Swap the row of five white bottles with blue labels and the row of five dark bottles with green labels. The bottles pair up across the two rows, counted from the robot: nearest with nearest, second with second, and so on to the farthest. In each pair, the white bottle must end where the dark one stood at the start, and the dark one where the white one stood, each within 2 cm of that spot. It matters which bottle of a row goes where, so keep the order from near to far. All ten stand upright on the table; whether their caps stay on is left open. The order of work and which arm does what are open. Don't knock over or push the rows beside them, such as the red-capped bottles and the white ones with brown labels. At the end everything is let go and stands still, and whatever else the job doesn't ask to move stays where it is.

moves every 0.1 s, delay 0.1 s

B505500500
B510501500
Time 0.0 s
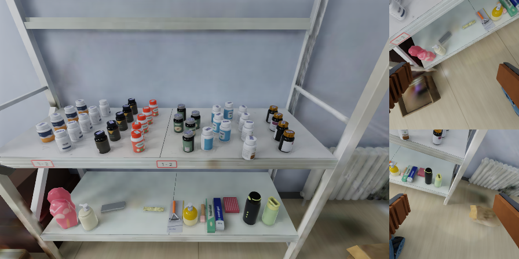C530 R622536287503563577595475517068 L399563325503583556586526456069 E500531

B515501500
B518501500
B519502499
B519502499
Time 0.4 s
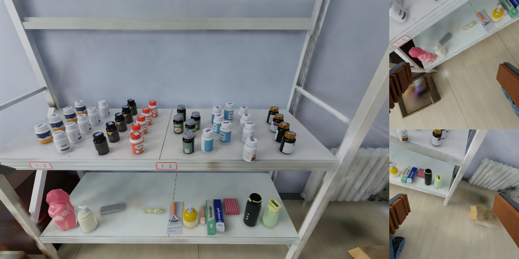C531 R624540293502563578595475518068 L401566327503583556586526457069 E500531

B519502500
B519502500
B518502500
B518502500
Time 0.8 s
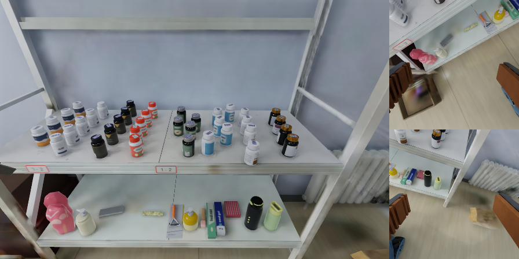C530 R623536290502563577595475517068 L400563325503583556586526456069 E500531

B518501500
B519501500
B519501500
B519502499
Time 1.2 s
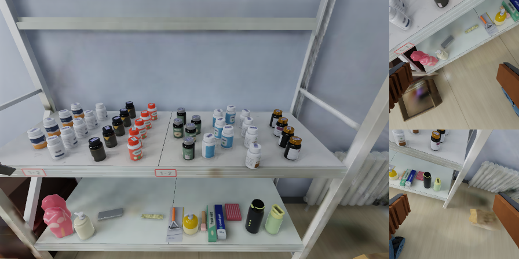C531 R626539288502563578595475518068 L403565322503583556586526457069 E500531

B519502500
B518502500
B518502500
B518502500
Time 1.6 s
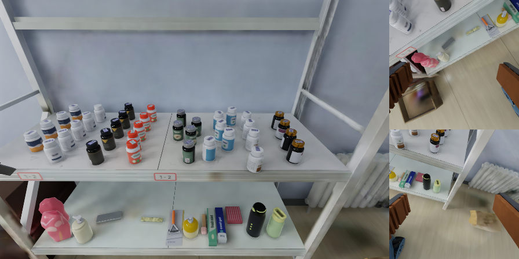C530 R617538288503563577595475517068 L395564325503583556586526456069 E500531

B519502500
B519502500
B519502499
B519501499
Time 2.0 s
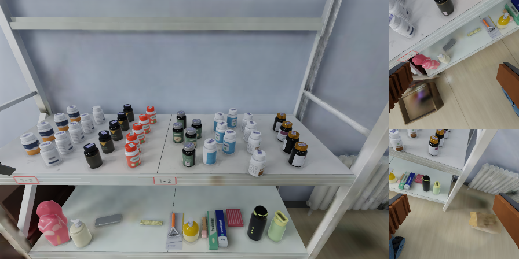C530 R623537290503563577595475517068 L400563327503583556586526456069 E500531

B519501500
B519501500
B519502500
B518502500
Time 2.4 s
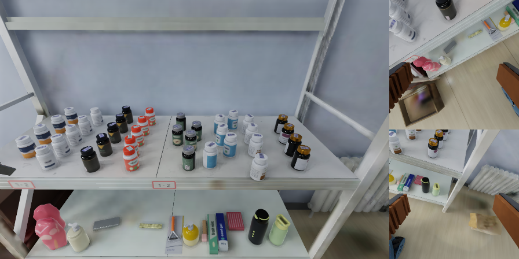C531 R624536289502563578595475518068 L401562323503583556586526457069 E500531

B518502500
B518502499
B519502499
B519502500
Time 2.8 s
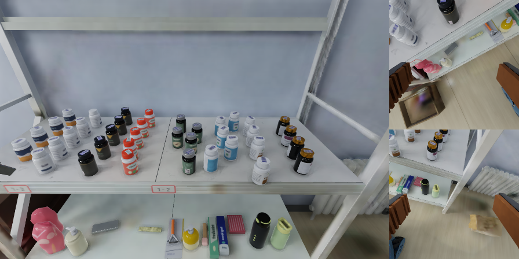C531 R621538289502563577595475517068 L399564325503583556586526456069 E500531

B519502500
B519502500
B519501500
B519501500
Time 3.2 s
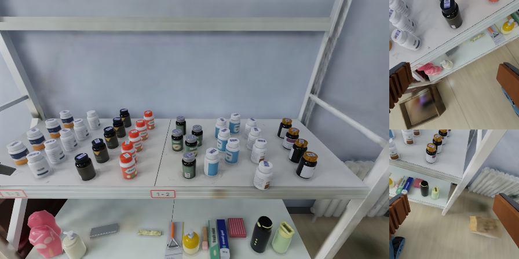C530 R621537287503563577595475517068 L398563325503583556586526456069 E500531

B518501500
B518502499
B518502499
B519502500
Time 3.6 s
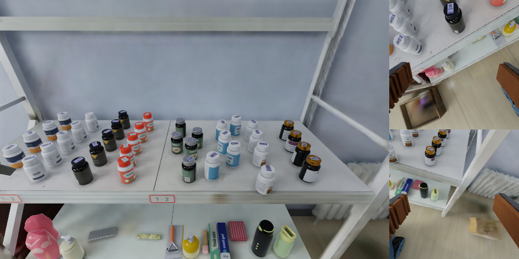C530 R621539291501563578595475518068 L398565324502583556586526457069 E500531

B519502500
B519502500
B519502500
B519502500
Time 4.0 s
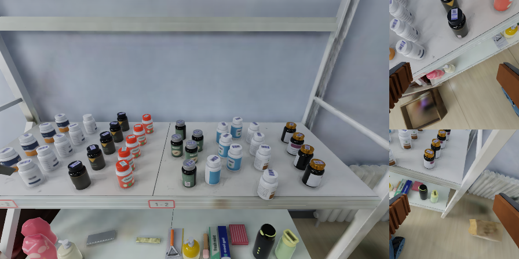C530 R625535293502563578595475518068 L401561327503583556586526457069 E500531

B518502500
B518502500
B518501499
B519501499
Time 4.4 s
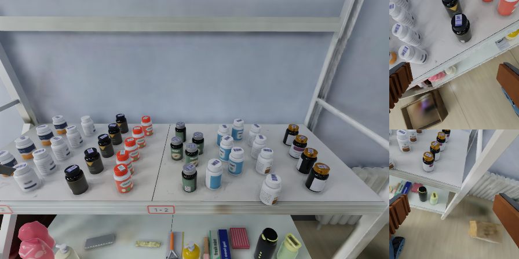C530 R623538292503563577596475516068 L401564330504583556585526455069 E500531

B519501500
B519502500
B519502500
B519502499
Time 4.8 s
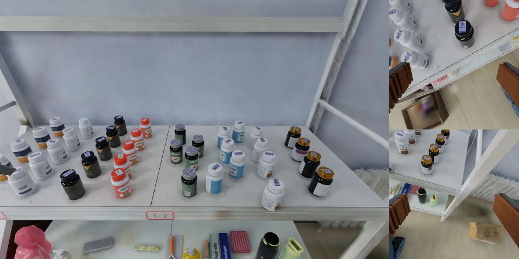C530 R623536291502563578595475518068 L400562325503583556586526457069 E500531

B519502499
B518502500
B518502500
B518502500
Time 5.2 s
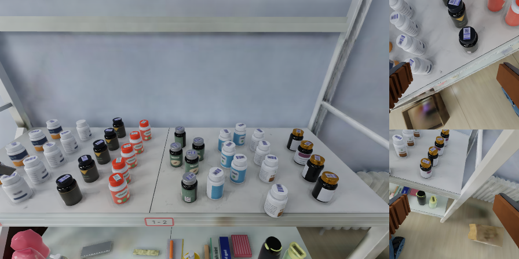C530 R620537290502563578595475518068 L397563325503583556586526457069 E500531

B519501500
B519501500
B519501499
B519502500
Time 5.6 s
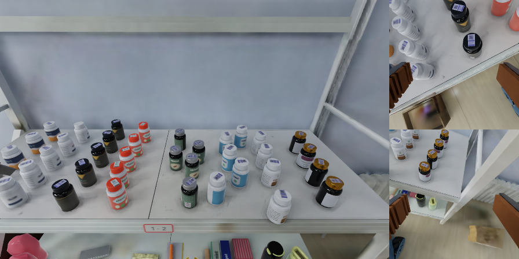C530 R622538289502563577595475517068 L399564324503583556586526456069 E500531

B519502500
B519502500
B519502499
B518502499
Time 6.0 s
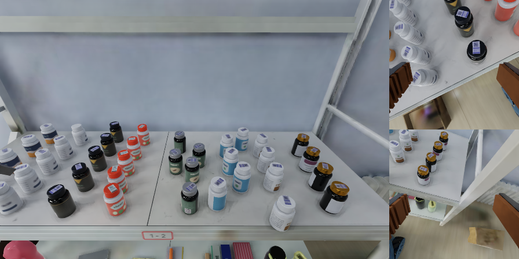C531 R623538288503563577595475517068 L401564325503583556586526456069 E500531

B518502500
B518502500
B518502500
B519502500
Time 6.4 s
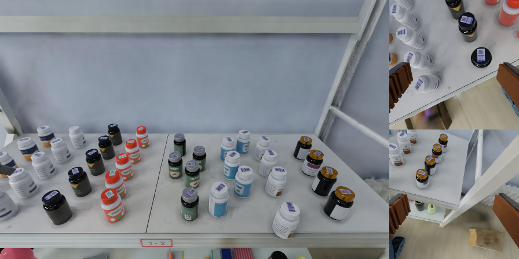C531 R625538292502563578595475518068 L402564326503583556586526457069 E500531

B519501500
B519501500
B519501500
B519502499
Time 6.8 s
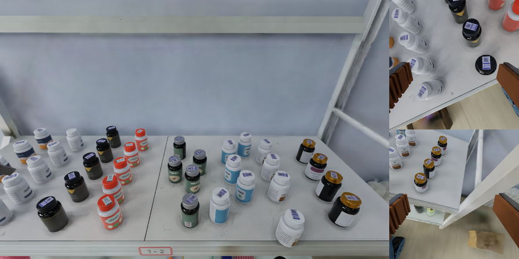C531 R621535288502563577595475517068 L399562324503583556586526456069 E500531

B519502500
B518502500
B518502499
B518502499
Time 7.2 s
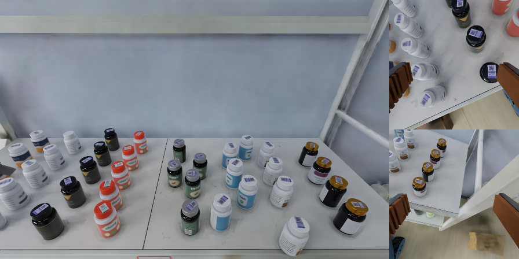C530 R622538290502563578595475518068 L399564324502583556586526457069 E500531

B519502500
B519502500
B519502500
B519501500
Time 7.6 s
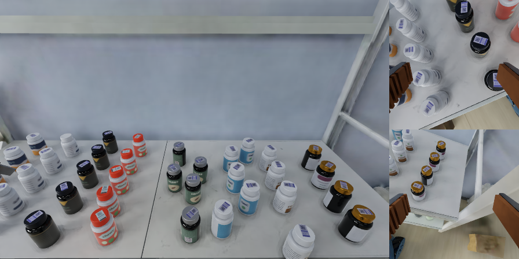C531 R622537288502563577595475517068 L399563324503583556586526456069 E500531

B518501500
B513501500
B508501500
hold
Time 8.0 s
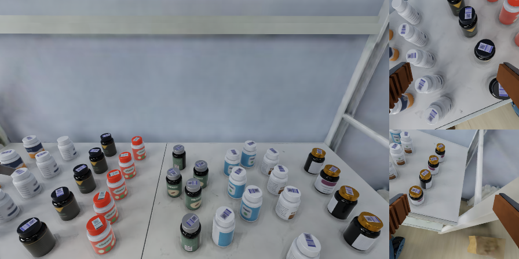C530 R624535286503563577596475516068 L402561324504583556585526455069 E500531

hold
hold
hold
E500591
E500591
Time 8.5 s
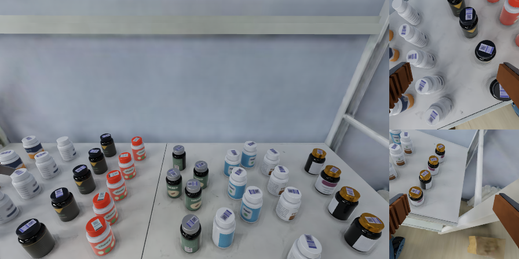C531 R624538286503563577596475516068 L401564324503583556586526456069 E500533

E500549
E500510
hold
hold
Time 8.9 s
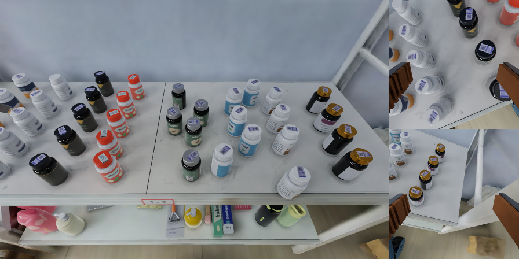C548 R626535286503563577595475517068 L404561323503583556586526456069 E500549

R495502501 L506499500500501500500
R491504502499498500500 L511499499500502499500
R489505503499497500500 L513500498500503499500
R488505503499497501500 L513500498500503499500
R487505503499497501500 L514500499499502499500
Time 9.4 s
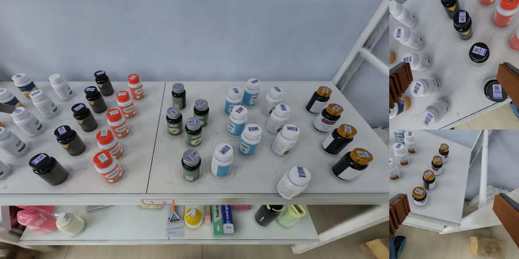C548 R622536287500564577595476520068 L408561322506583555585525453069 E500549

R487505503499497500500 L514501499499502499500
R488505503499497500500 L514502499500503499500
R488505504499497500500 L514502499500503498500
R487505504499497501500 L514502498
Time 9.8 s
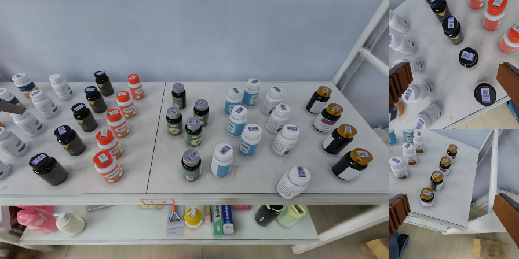C548 R618538288497565576594477524068 L413561322509583555584523450069 E500549

R487505503499497501500 L513502498500502499500
R488504503499497500500 L514502498499503499500
R488504503499497500500 L514502499499503499500
R487505503498497500500 L514503499500503499500
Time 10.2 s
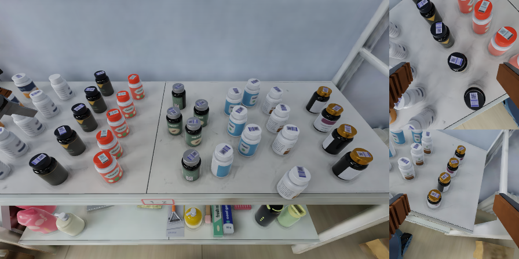C548 R613540290493566575593478528068 L419562321513583554582522447069 E500549

R487505503498497500500 L513503498
R488505503 L513503498499502499500
R488505503499498501500 L514503499499503499500
R487505503499497501500 L514503499500503499500
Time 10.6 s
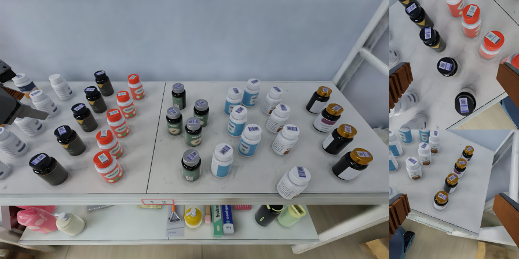C548 R607542291490567573592479532068 L425563321516584553581520444069 E500549

R487505503499497500500 L513503498500503499500
R488505503499497500500 L513503498499502499500
R488505504499497500500 L514503499499502499500
R487504504499497500500 L514504498500503499500
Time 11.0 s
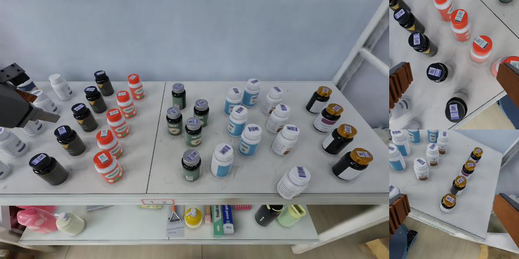C548 R602544293487568572591480536068 L430564320519584552579519441069 E500549

R487504503499497500500 L513504498500503498500
R488505503499497501500 L513504499
R488505503498497501500 L513503499499502499500
R487505503498497500500 L514503498499503499500
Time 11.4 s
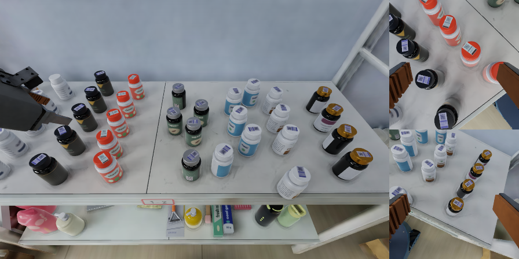C548 R597546294483569570589481541068 L436566319522583550577516439069 E500549

R487505503499497500500 L514504498500503499500
R487505503499497500500 L513504498500503499500
R487505503499497500500 L513504499
R488505503499497500500 L513503499499502499500
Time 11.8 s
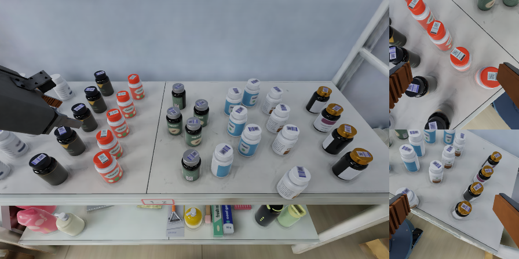C548 R591548296479571568587482545068 L442567319526583549575515436069 E500549

R488505503499497500500 L513503498499503499500
R487505503499497500500 L513504498500503499500
R487505504499497501500 L514504499
R488505503498497501500 L514504499499502499500
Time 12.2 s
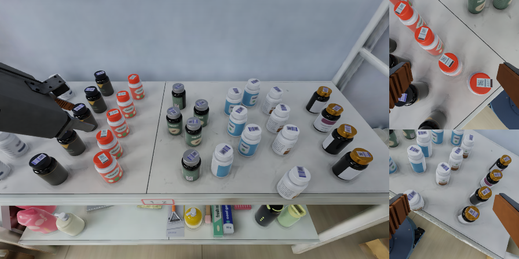C548 R586550297477571566586483549068 L447569318528583548573513433069 E500549

R488505503 L513504498499503499500
R487505503499497500500 L513504498499503499500
R487505503499496500500 L514504498500503499500
R487505503499497500500 L514504498500503499500
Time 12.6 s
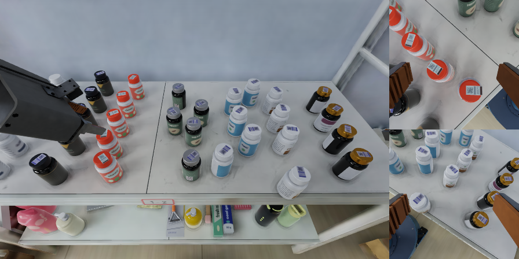C548 R581552298473573563583484553068 L453570317531583546571512430069 E500549

R488505503499498500500 L513504499
R488505503498497500500 L513504499499502499500
R487505504498497500500 L513504498499503499500
R487505504499497500500 L513504498499503499500
